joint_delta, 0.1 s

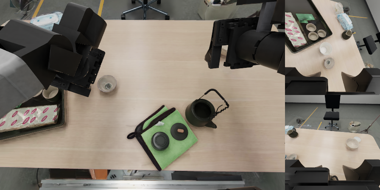R joints 2 75 70 -33 -2 -1, 363 -236 220, 78 5 -62, 7 -100 0, 74. L joints -28 93 84 -57 -32 -91, 363 121 171, 54 31 -78, 82 -41 40, 72. Camera 105 -14 548, 43 -1 -90, -5 -100 -1

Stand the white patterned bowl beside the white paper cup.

done
